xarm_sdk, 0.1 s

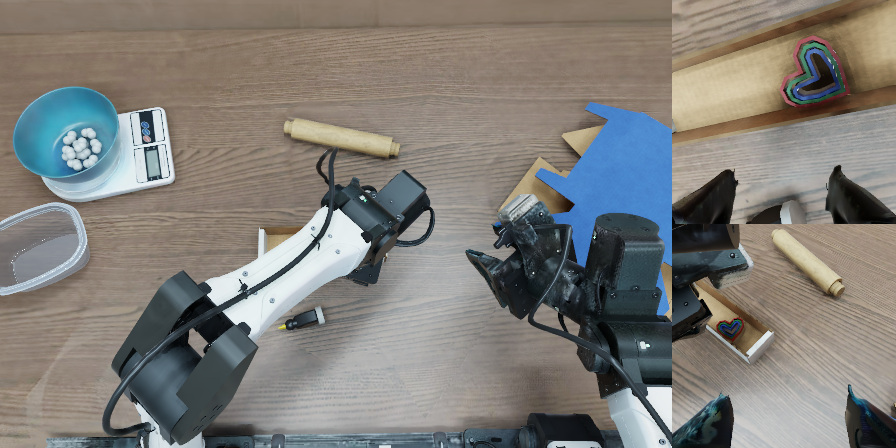R 252 -167 217, 61 53 -58, 65 -76 -2, 49. L 281 27 82, 19 18 -97, -26 -94 -22, 40. Camera 26 22 900, 36 0 -93, -2 -100 -1
right.set_servo_cartesian([252.0, -167.4, 216.9, -178.5, -54.3, 39.0])
right.set_gripper_position(455)
left.set_servo_cartesian([281.2, 27.0, 81.6, -166.9, -7.5, -17.3])
left.set_gripper_position(374)

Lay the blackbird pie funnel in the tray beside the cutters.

right.set_servo_cartesian([251.9, -167.5, 216.8, -178.5, -54.3, 39.0])
right.set_gripper_position(456)
left.set_servo_cartesian([263.1, 39.9, 71.8, -168.9, -3.0, -31.5])
left.set_gripper_position(397)
